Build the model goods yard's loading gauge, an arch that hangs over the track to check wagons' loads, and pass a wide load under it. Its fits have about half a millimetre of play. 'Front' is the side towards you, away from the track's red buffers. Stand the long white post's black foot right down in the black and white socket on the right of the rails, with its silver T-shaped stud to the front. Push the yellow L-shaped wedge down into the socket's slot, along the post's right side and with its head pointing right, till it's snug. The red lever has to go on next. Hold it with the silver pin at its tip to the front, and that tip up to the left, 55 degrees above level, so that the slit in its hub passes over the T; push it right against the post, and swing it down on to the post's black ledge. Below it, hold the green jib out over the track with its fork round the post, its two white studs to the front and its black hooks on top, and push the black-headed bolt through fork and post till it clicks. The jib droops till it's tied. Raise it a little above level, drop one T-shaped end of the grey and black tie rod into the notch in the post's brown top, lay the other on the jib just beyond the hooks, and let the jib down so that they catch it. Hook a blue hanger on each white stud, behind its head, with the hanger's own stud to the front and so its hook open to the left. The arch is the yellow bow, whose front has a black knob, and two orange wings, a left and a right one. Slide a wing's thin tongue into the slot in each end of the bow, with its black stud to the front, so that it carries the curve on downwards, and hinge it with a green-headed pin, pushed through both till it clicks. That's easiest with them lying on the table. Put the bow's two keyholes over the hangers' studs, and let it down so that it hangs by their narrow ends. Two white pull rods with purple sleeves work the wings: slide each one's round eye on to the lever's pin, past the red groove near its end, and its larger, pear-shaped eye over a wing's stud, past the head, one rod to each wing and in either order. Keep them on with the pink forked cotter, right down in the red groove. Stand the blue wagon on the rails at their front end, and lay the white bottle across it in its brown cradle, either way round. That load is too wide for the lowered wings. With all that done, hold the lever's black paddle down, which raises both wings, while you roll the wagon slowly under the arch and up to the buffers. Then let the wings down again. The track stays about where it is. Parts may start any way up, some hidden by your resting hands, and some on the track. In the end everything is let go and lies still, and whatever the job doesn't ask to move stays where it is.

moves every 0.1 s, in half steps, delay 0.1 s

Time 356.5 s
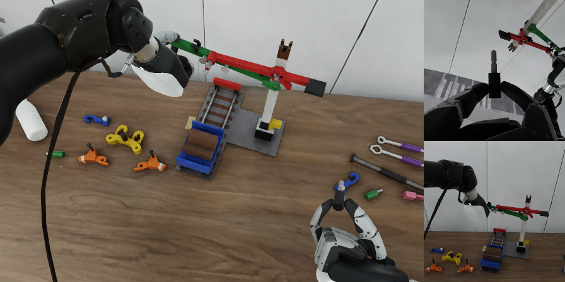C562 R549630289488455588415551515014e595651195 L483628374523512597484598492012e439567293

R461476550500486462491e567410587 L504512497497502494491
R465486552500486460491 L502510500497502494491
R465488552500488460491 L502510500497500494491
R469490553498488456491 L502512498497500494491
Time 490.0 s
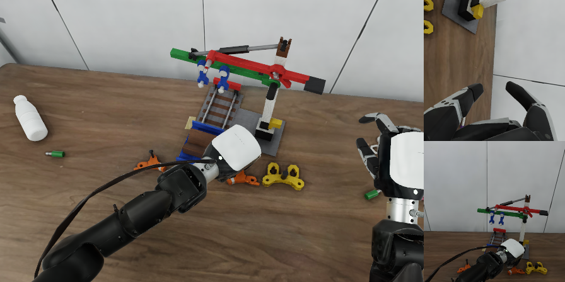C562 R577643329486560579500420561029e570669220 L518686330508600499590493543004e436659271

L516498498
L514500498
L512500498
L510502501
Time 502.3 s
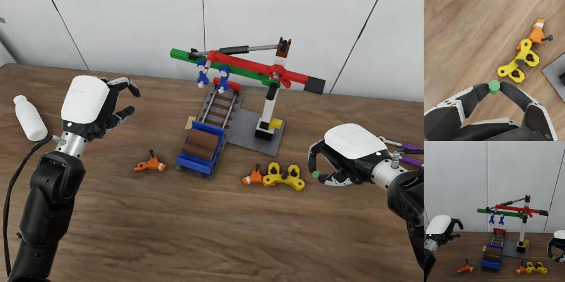C562 R557662317485599493446498584012e595642235 L456650355560571537534436569021e412668254

R471496510489498520493 L439498495510490497500
R466494513489498522493e494490525 L424498495511486494500
R467498513487498520493e493488523 L416504494511484494500
R467500513487498520493 L420508491510486497500
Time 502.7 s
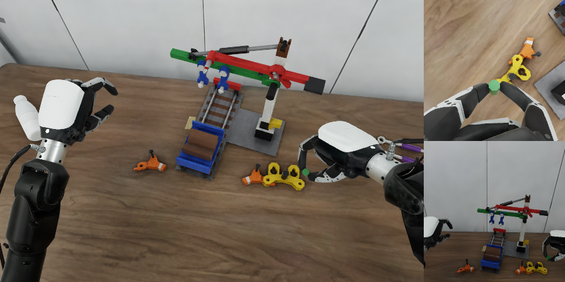C562 R551662318472595484444497583012e593642238 L444648355559566547526430566021e408670250

R472500514489500520493 L424510491508486497500
R462508514487498524493 L426508489508486497500
R458512516484496529493 L430506488510488497500
R471510512488498518493e487496522 L454508490506492499500
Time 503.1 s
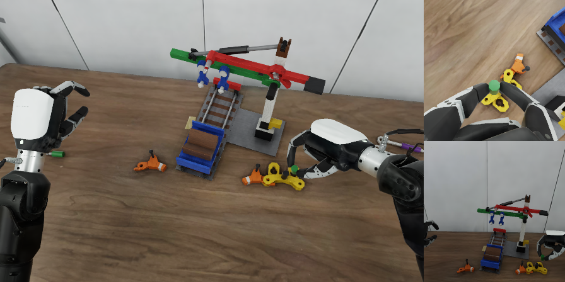C562 R544663320457587476444496583012e590642242 L430647353556560557518424562021e405671244

R471516512488498518493e487496520 L479512495
R467518513487498520493 L498508498
R476520514490500516493 L500504500
R477522507492498511493 L500504500
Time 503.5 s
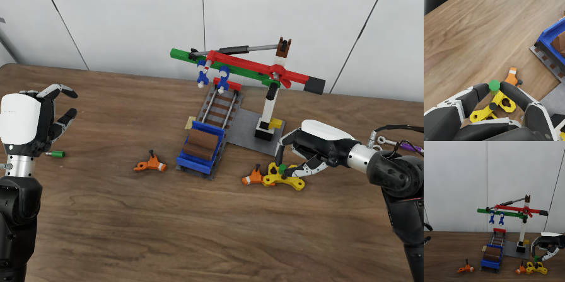C562 R539666322447578468443495582012e587643246 L425647352555559560516423561021e403671242

R481520507494498511493
R483520507495500509493
R485518506497500507493
R491516505
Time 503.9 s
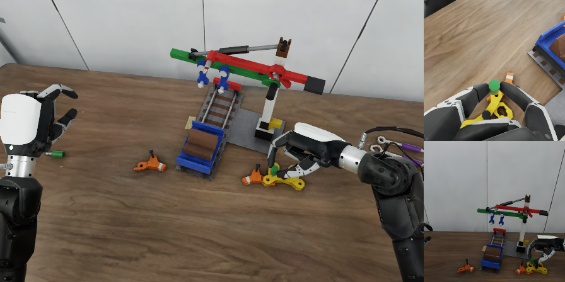C562 R536670322442573464442494581012e584645248 L425648352555559560516423562021e403671242

R494516503499500504493e501498504
R496516503e500496502
R498520502
R501514504
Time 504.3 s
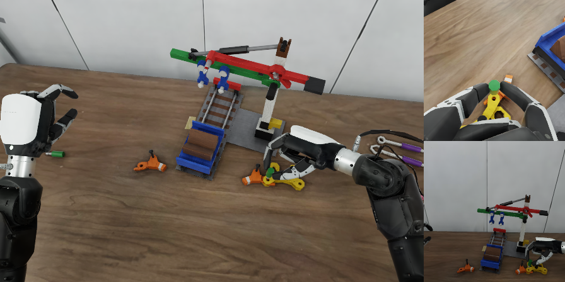C562 R534673322441571463442493581012e583645248 L425648352555559560516423562021e403671242

R499506504
R498504502
R498504502
R498502502
R498502502
hold
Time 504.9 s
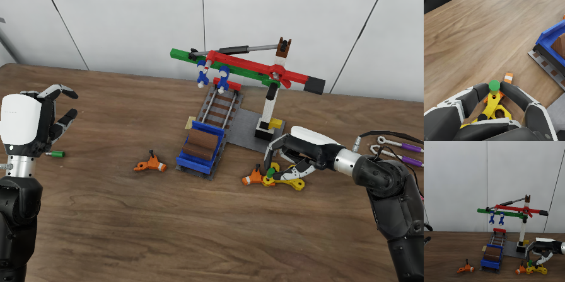C562 R535673323441572463442493581012e583645248 L425648352555559560516423562021e403671242

hold
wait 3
R500504502
R503506504500500498493
R500508502
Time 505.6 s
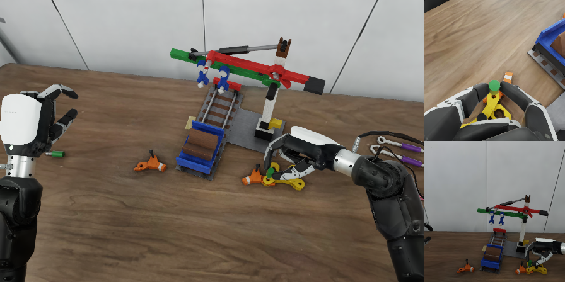C562 R535674323441572463442494581012e582645248 L425648352555559560516423562021e403671242

R501506504502500498493
R500506502
R500506502500500498493
R500504502
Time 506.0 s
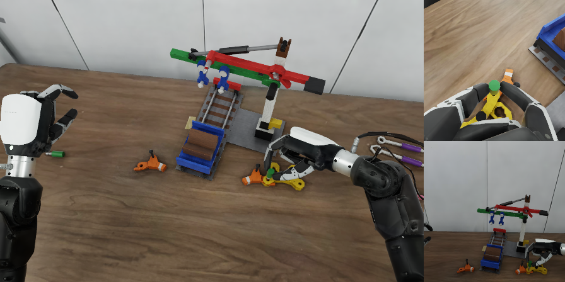C562 R535676323442573464442495582012e582645248 L425648352555559560516423562021e403671242

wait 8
R500500498
R499500496
R499500496
R499498496500502502493
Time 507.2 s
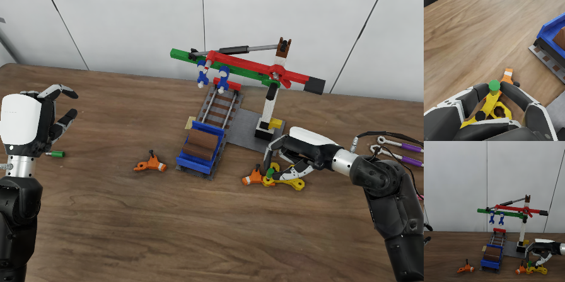C562 R535676324442573464442495581012e582645249 L425648352555559560516423562021e403671242

hold
hold
hold
hold
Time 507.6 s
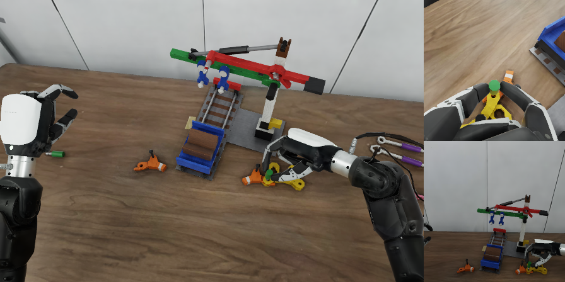C562 R534676323442573464442494581012e582646248 L425648352555559560516423562021e403671242

hold
hold
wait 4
R498502500498498500493
R496504501
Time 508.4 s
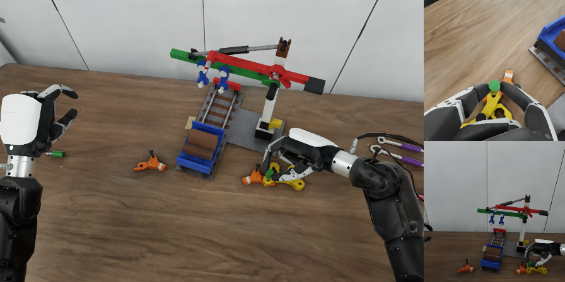C562 R534676323442573464442494581012e582646248 L425648352555559560516423562021e403671242

R498506500
R498504500498498502493
R498504500
R498506500
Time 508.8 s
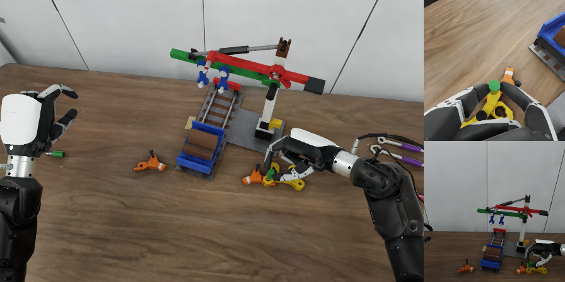C562 R535677323441572464443495582012e582646248 L425648352555559560516423562021e403671242

R498504500
R496504501
R496506501
R496508499
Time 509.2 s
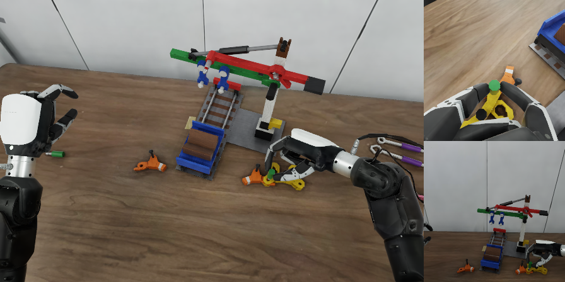C562 R536678324440571463443495582012e581646249 L425648352555559560516423562021e403671242

R498510498
R498510498
R496510499
R496512499
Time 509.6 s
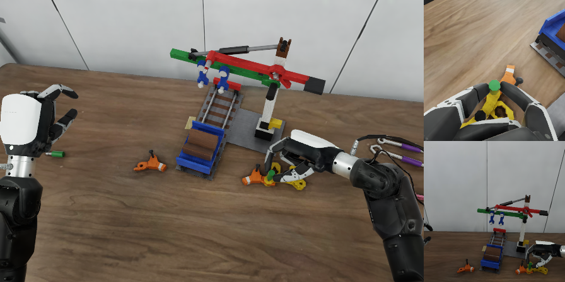C562 R536679324440571463443495582012e581646249 L425648352555559560516423562021e403671242

R496512499
R496512499
R496510499e501494506
R496510501e501492506
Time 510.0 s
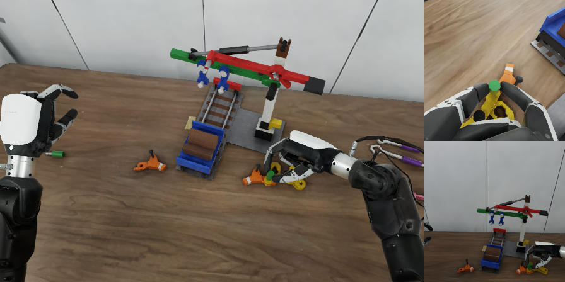C562 R535680324440571464443494582012e580646249 L425648352555559560516423562021e403671242

R499514496
R502510498
R500508500
R500510500
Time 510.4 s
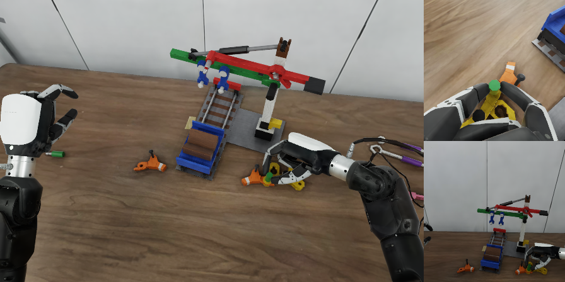C562 R535682324440571463443494582012e580646249 L425648352555559560516423562021e403671242

R500512498
R498512498
R497512496
R497512496
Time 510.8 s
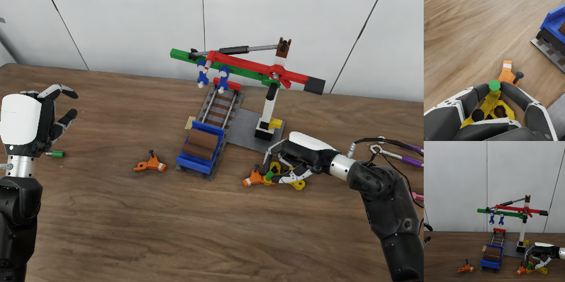C562 R535682324440571464443493582012e580646250 L425648352555559560516423562021e403671242

R499512496
R500500500500500500493
hold
hold
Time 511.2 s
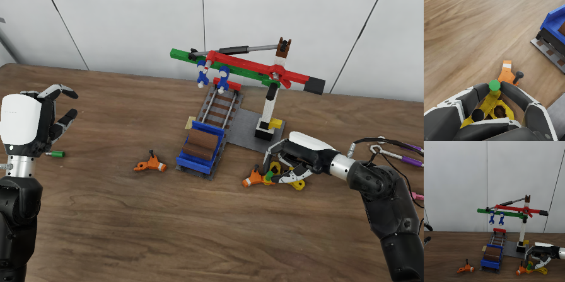C562 R535682324440571464443493581012e580646250 L425648352555559560516423562021e403671242

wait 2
R500504500
R500506500
R500506500
R500506500
R500506498
R500506498
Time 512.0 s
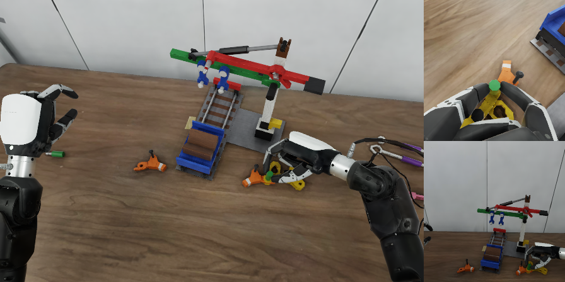C562 R535682324440571464442492581012e580646250 L425648352555559560516423562022e403671242

R500504498
R500506498
R500506498
R500500500
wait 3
R500500498500500500527
R500496498500500500527
R499496496500500502516
R498492498502500502505
R500484502
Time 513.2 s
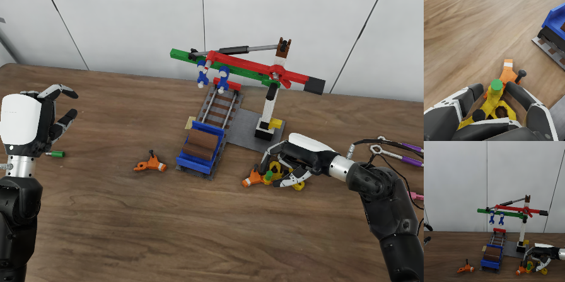C562 R535683324440571464443493582029e580646249 L425648352555559560516423562022e403671242

R501476504
R507466507
R509458509
R512452512
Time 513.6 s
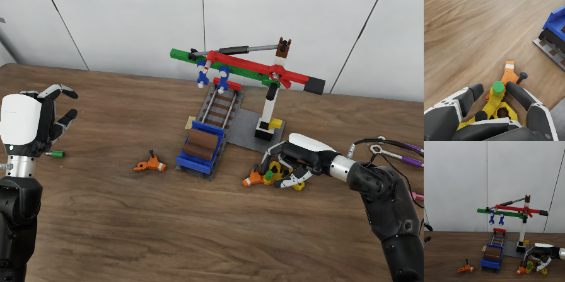C562 R536682323440571463442495582029e581646249 L425648352555559560516423562022e403671242

R512448514
R489448508506496499500
R466446501505492495500
R436436493509488491492
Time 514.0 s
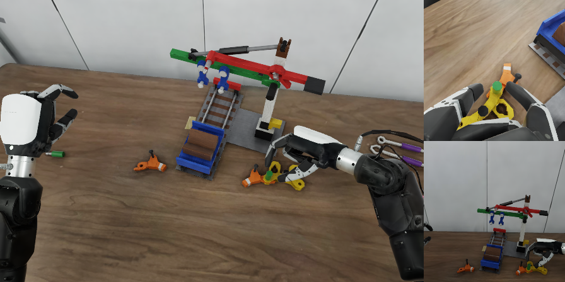C562 R535674324442572462442495581029e583643250 L425648352555559560516423562022e403671242

R422430489512486486492
R416436492514484486500
R417448498514482488500
R431462498511484490500
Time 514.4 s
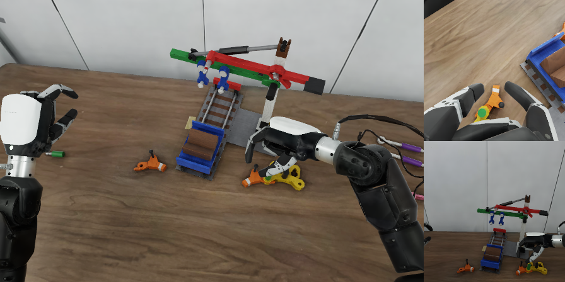C562 R523666323452579463436498577026e582641253 L425648352555559560516423562022e403671242

R430474504513486490500
R425482511516486488500
R425484511515486490500
R419478512517486490500
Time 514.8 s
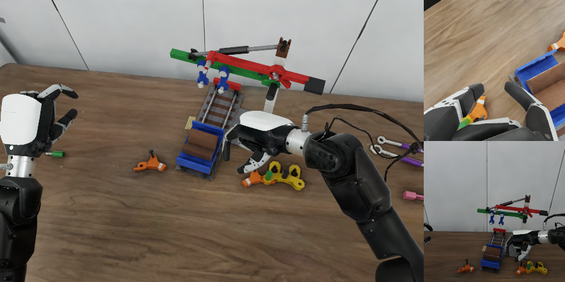C562 R509664324465587465429500571026e575639260 L425648352555559560516423562022e403671242

R419480516519486489500
R421478513517484491500
R419476512519486491500
R417474516521486489500
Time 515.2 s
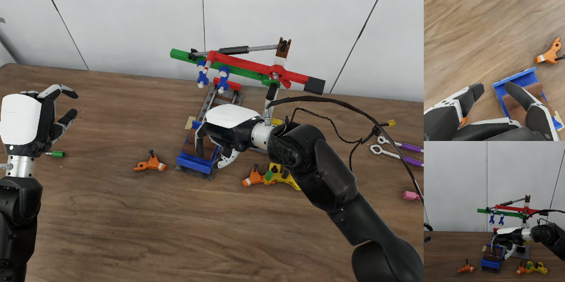C562 R498663327475592471425500566026e567637266 L425648352555559560516423562022e403671242

R423474511519486491500
R421480513521486493500
R422490519523488493500
R433494514517488493500
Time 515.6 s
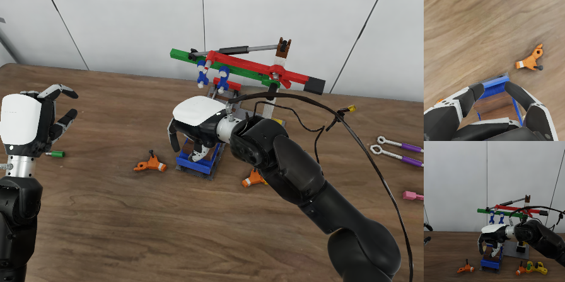C562 R483661331486598485420498559026e557635272 L425648352555559560516423562022e403671242

R433504514516488496500
R435514526520488495500
R440518521518490495500
R447520512514490496500
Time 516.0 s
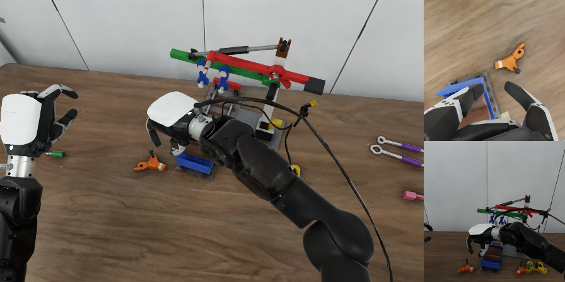C562 R473664335491599494417496555026e549634274 L425648352555559560516423562022e403671242

R459520512510492499500
R467520511508494499500
R475516508506494499500
R478508503504494501500
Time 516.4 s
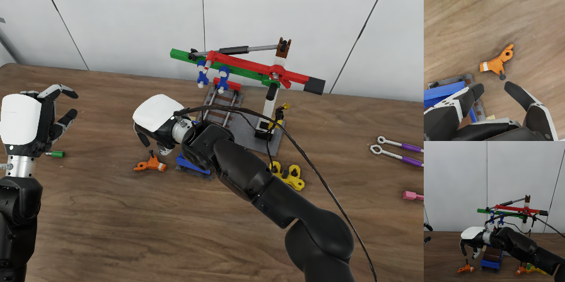C562 R466670337495600501414495552026e542635275 L425648352555559560516423562022e403671242

R484504502
R488504504504498501500
R488506502
R488508500
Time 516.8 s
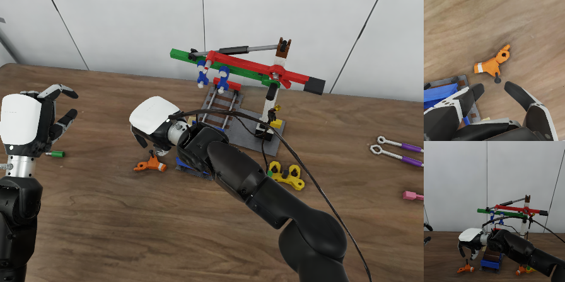C562 R465672338496600503414495551026e540635275 L425648352555559560516423562022e403671242

R488508500
R490508499502496502500
R492502499
R492496497
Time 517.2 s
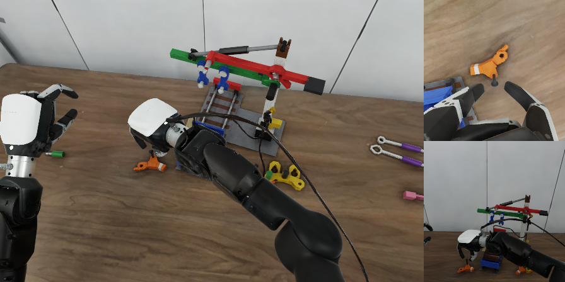C562 R464674339497600504414495550026e538636275 L425648352555559560516423562022e403671242

R494494499
R494492499
R494492499
R493492497
R496494499
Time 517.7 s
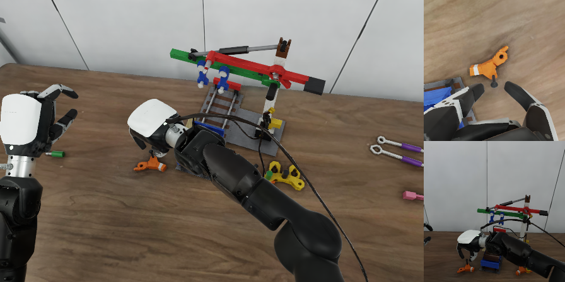C562 R464674339496600504413495550026e538636275 L425648352555559560516423562022e403671242

R498496500
hold
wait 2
R500508500
R500520502
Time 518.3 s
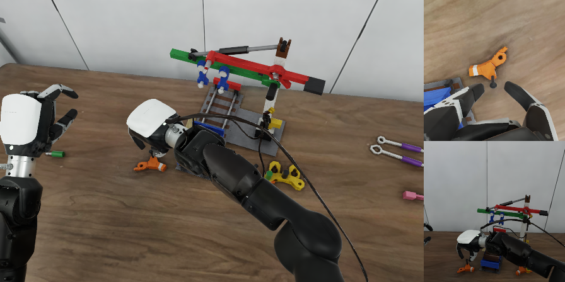C562 R463674338496600505413494549026e538636275 L425648352555559560516423562022e403671242

R504532501498502500500
R504540501
R504536499
R502532498
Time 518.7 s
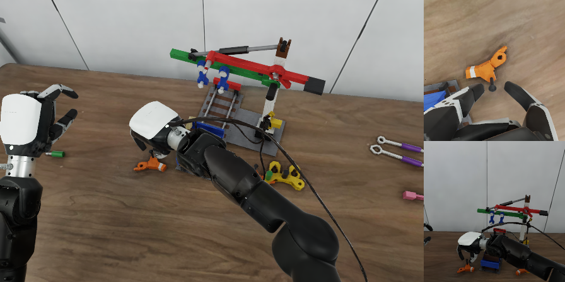C562 R463678339494600504414493550026e537637274 L425648352555559560516423562022e403671242

R502524498
R499520496
R500514498500500500489
R500508498500500500489
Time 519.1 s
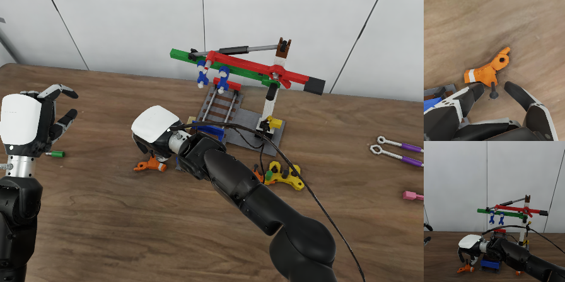C562 R463682339494600504414493550017e536638273 L425648352555559560516423562022e403671242

R502504500500502498486
R502502500500502498490
hold
R502504500
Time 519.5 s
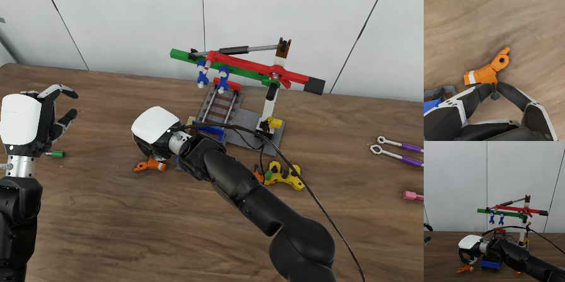C562 R463682339494600504414493550005e536639273 L425648352555559560516423562022e403671242

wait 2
R500492500
R500482500
R501466496
R499452494
R499444494
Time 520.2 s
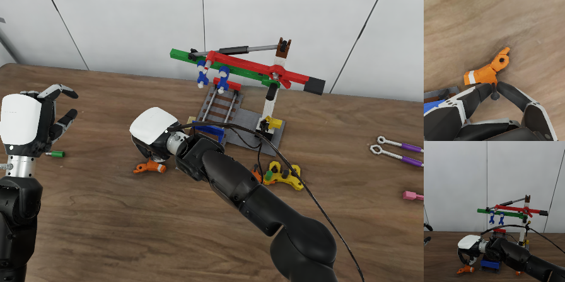C562 R463679337496600503414495550005e537638273 L425648352555559560516423562022e403671242

R499446492
R499464496
R500482502
R503494504
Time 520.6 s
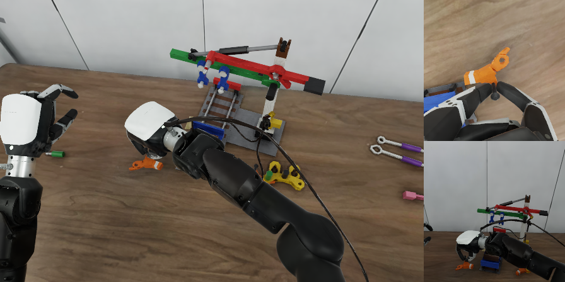C562 R463672336495600504413494550005e539637274 L425648352555559560516423562022e403671242

R505496503
R505496503
R503496504
R503496504
hold
